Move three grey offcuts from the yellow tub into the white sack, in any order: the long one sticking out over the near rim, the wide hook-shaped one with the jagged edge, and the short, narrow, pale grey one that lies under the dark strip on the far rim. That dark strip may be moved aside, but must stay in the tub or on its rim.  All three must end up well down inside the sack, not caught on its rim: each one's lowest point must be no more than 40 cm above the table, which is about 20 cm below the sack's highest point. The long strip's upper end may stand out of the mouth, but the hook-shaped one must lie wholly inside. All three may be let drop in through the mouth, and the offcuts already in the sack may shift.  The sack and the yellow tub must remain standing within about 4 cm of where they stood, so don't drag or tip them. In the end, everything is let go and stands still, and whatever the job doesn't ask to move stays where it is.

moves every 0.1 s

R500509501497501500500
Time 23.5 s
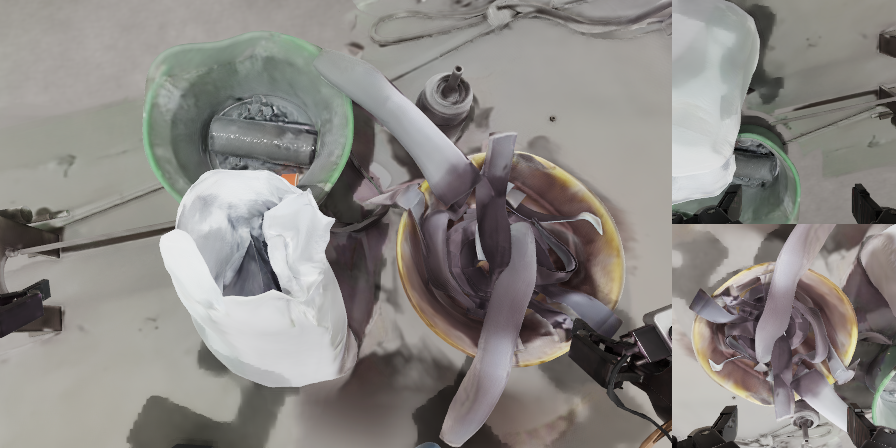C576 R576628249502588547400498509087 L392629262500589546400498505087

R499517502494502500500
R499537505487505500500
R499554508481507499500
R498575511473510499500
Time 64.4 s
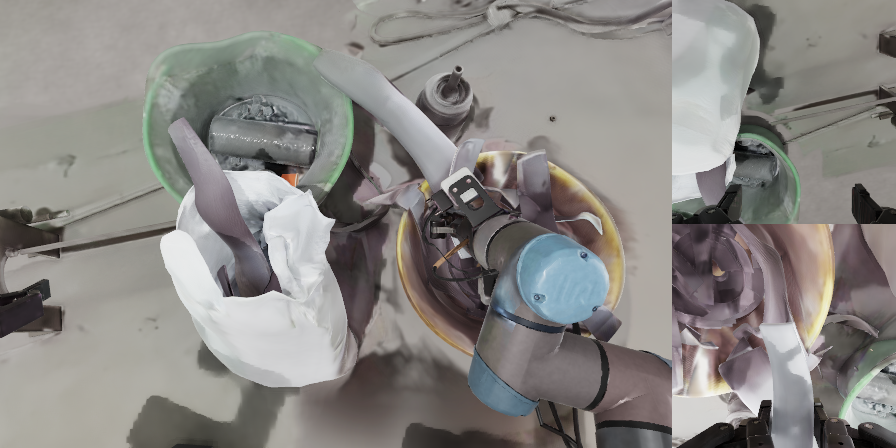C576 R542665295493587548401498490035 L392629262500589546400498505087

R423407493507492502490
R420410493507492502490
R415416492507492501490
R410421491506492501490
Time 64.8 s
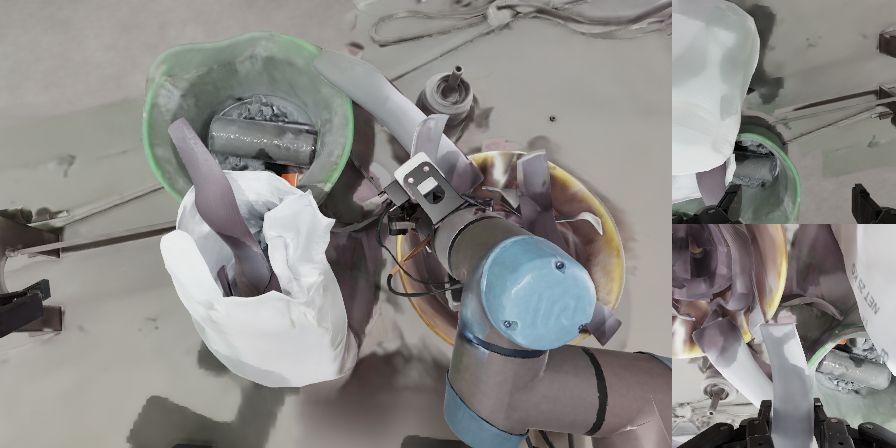C576 R525646294489585552401497484035 L392629262500589546400498505087

R404430490506492501490
R399438489505492501490
R394450488504492501490
R390460487503492501490
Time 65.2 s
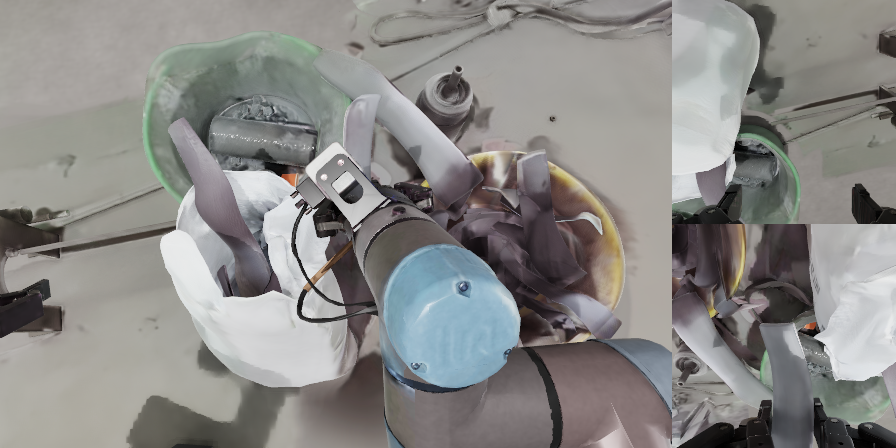C576 R502629292485582555403497477035 L392629262500589546400498505087

R387470487502493501490
R384479486501493501490
R390492486501494501490
R397504487501495500490
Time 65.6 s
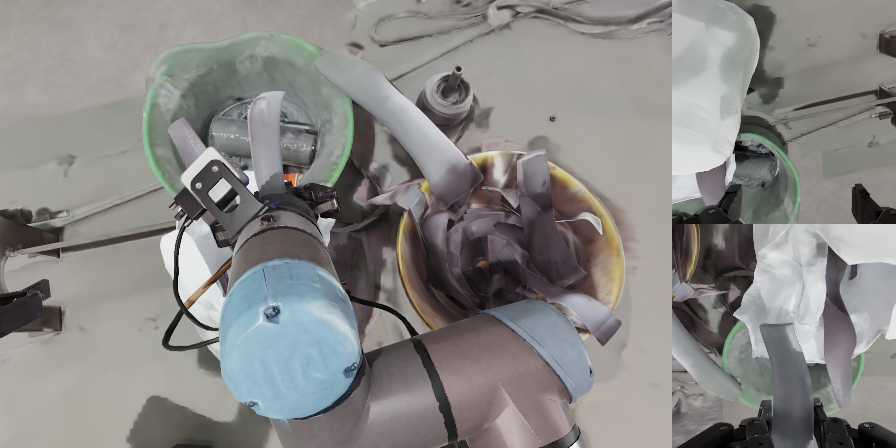C576 R472622288480581555404497471035 L392629262500589546400498505087

R416524489500496500490
R433541491500497500490
R455551494
R472557496
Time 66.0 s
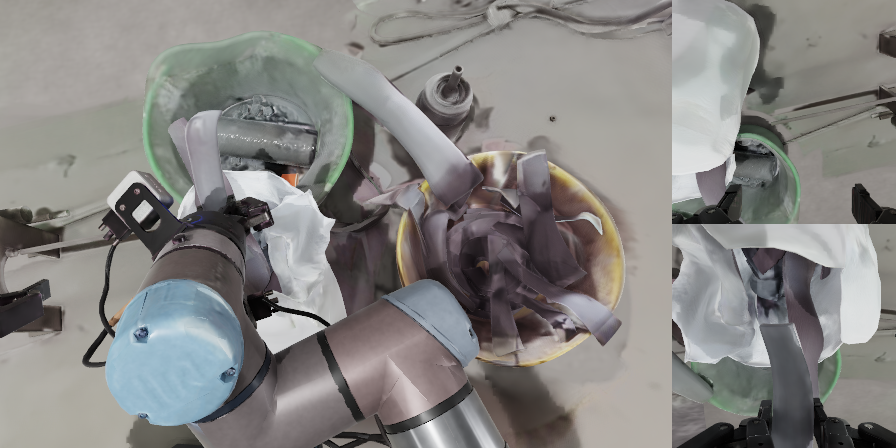C576 R455630286479581555405497468035 L392629262500589546400498505087

R485550498
R492541499
R496528499
R498518500
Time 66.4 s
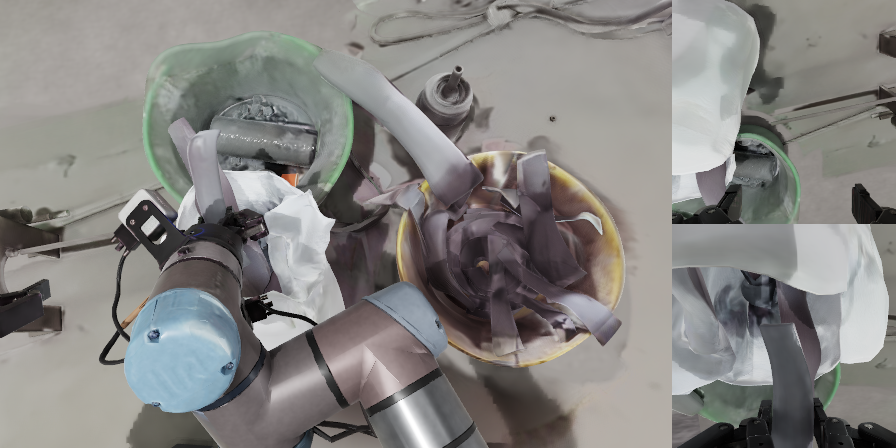C576 R452640286479581555405497468035 L392629262500589546400498505087

R499510500
R500506500
R500504500
R500503500
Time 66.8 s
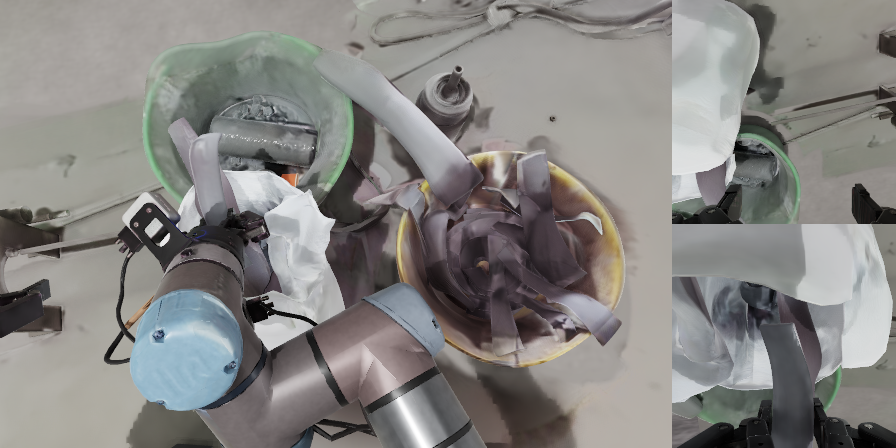C576 R452641286479581554405497468035 L392629262500589546400498505087

hold
hold
hold
hold
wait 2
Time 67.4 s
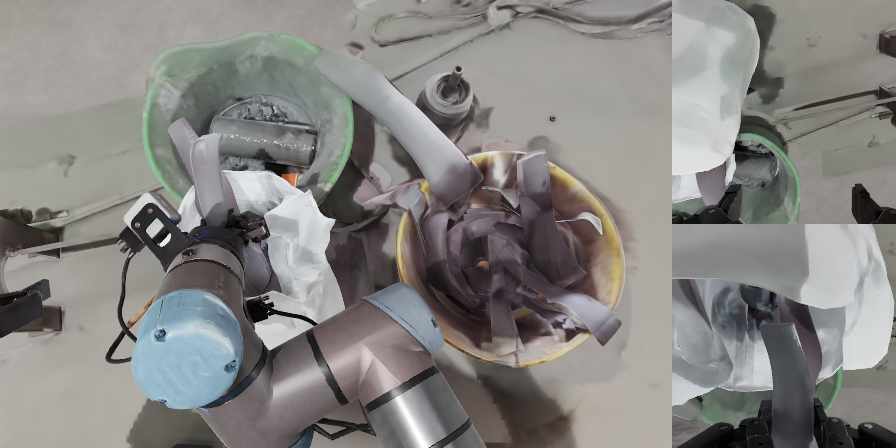C576 R452642286479581554405497468035 L392629262500589546400498505087

R500499500500500500529
R500499500500500500529
R500499500500500500529
R500499500500500500529
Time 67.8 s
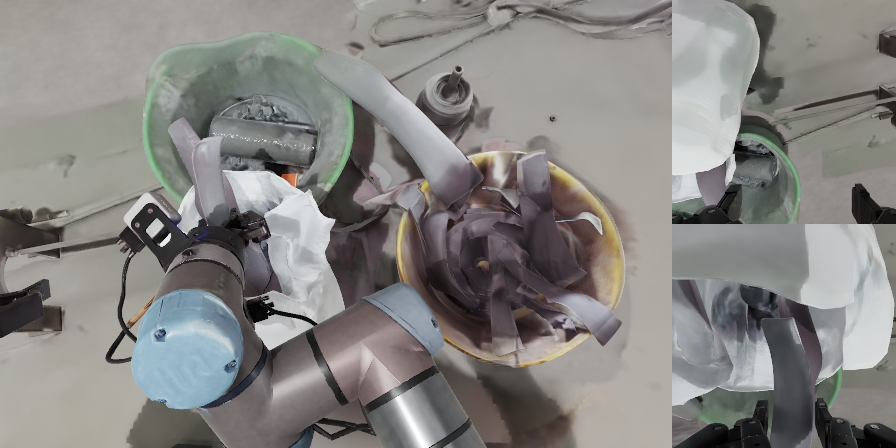C576 R452642286479581554405497468041 L392629262500589546400498505087

R500499500500500500523
R500499500500500500506
hold
hold
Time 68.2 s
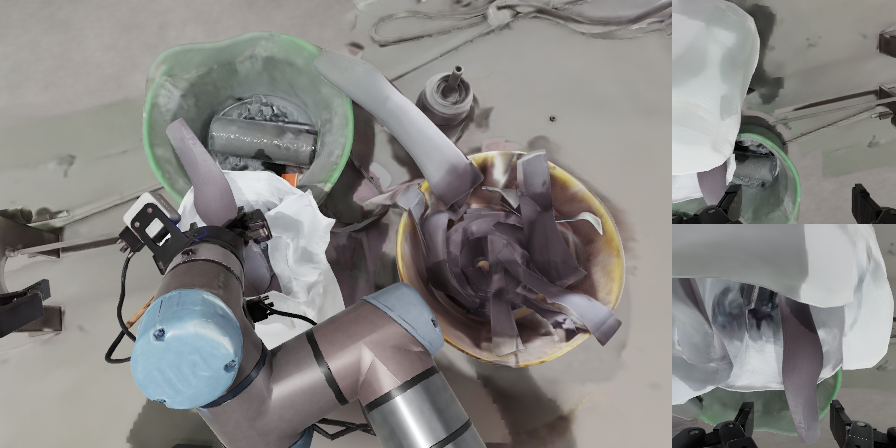C576 R452642286479581554405497468064 L392629262500589546400498505087

hold
hold
R500493501498499499523
R501486502495499498523
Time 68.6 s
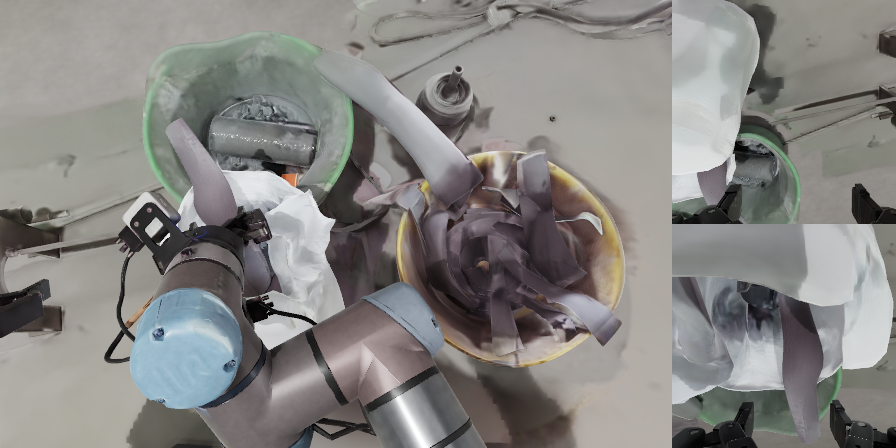C576 R452642286479581554405497468064 L392629262500589546400498505087

R502471504489499495523
R503458507483499493523
R504447508478499491508
R505439509474499490500
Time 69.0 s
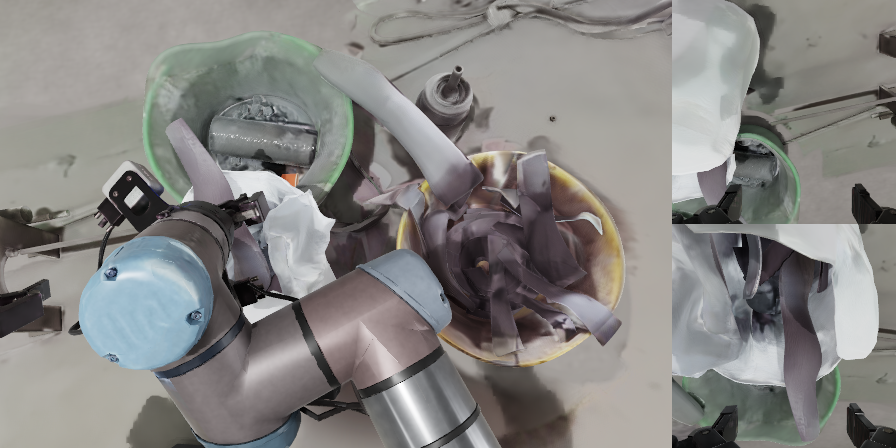C576 R452632288483588543406498467087 L392629262500589546400498505087

R505441508475500490500
R505445507477500491500
R505457505482500493500
R504468503486500495500
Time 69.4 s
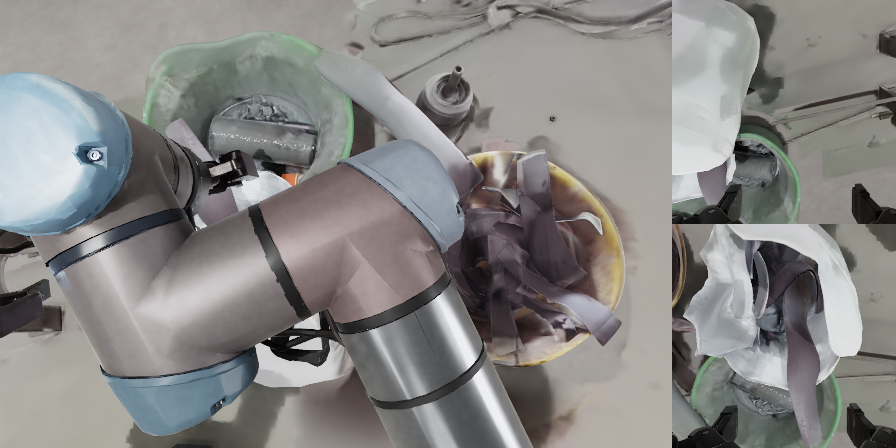C576 R453620289489596527405499467087 L392629262500589546400498505087

R503480502491500497500
R502489501495500498500
R501495501497500499500
hold
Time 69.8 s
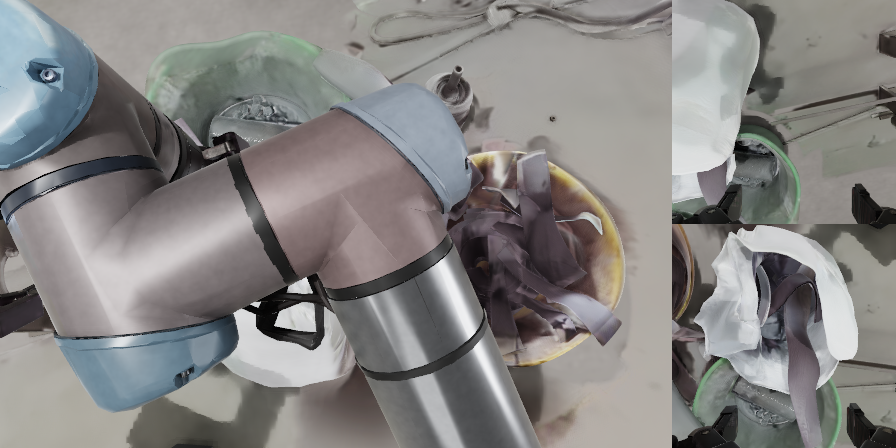C576 R454615290492598520405499468087 L392629262500589546400498505087

hold
hold
hold
hold
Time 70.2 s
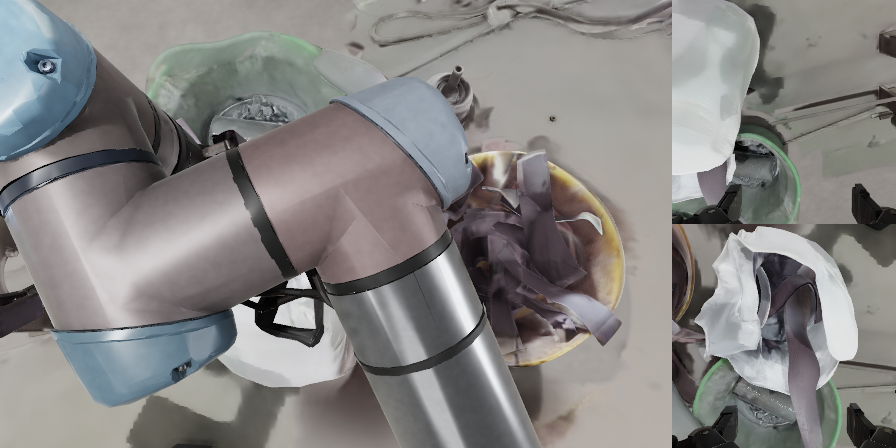C576 R454615290492598520405499468087 L392629262500589546400498505087

hold
hold
hold
hold
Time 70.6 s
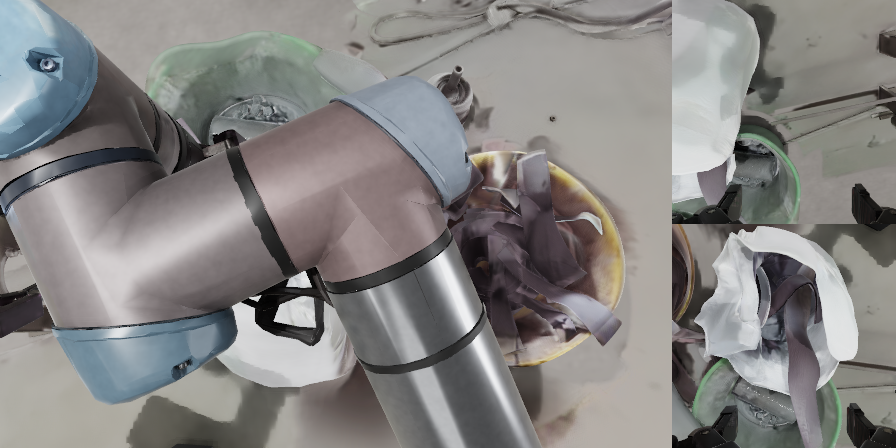C576 R454615290492598520405499468087 L392629262500589546400498505087

hold
hold
hold
hold
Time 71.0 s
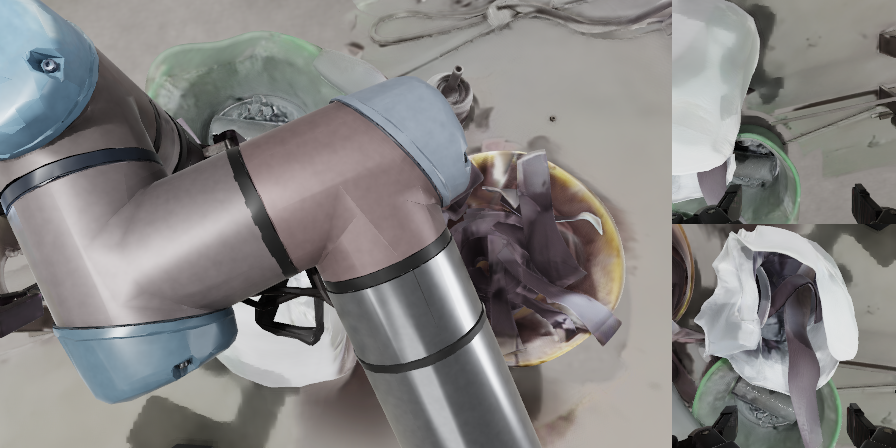C576 R454615290492598520405499468087 L392629262500589546400498505087

hold
hold
hold
hold
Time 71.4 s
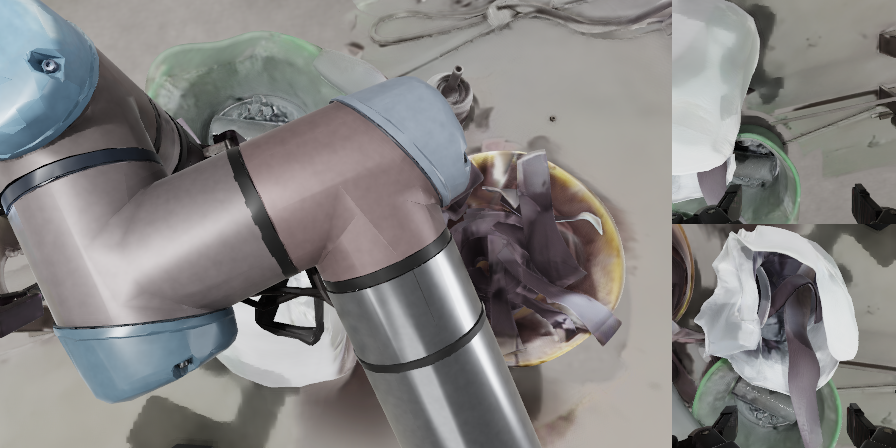C576 R454615290492598520405499468087 L392629262500589546400498505087

done
